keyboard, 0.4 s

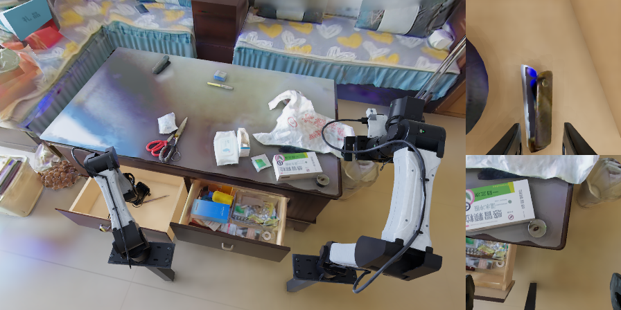R 393 588 418, 4 88 47, 100 -2 -5, 98. L -421 1176 563, 10 86 50, 58 -46 67, 30. Camera 1217, 2 82 57, 100 -3 0

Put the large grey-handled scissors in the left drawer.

L> d1 r37 s23 e1 l1
